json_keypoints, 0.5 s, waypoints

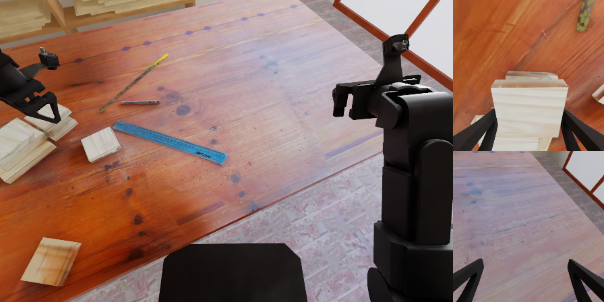R 552 -274 109, 84 -10 -54, -1 -99 16, 100. L 540 464 53, -1 2 -100, -47 -88 -1, 68. Base. Camera 216 25 433, 49 0 -87, -1 -100 0
{"right": {"points": [450.9, -262.5, 172.9, 552.2, -215.1, 98.9, 551.0, -333.0, 118.2]}, "left": {"points": [541.3, 462.0, 172.5, 519.6, 425.0, 52.1, 560.7, 502.9, 53.0]}, "base": [0.0, 0.0, 0.000]}

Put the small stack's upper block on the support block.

{"right": {"points": [451.0, -262.4, 172.9, 552.2, -215.1, 98.8, 551.0, -332.8, 118.1]}, "left": {"points": [497.3, 373.1, 181.2, 469.9, 349.4, 60.9, 527.0, 397.1, 61.5]}}
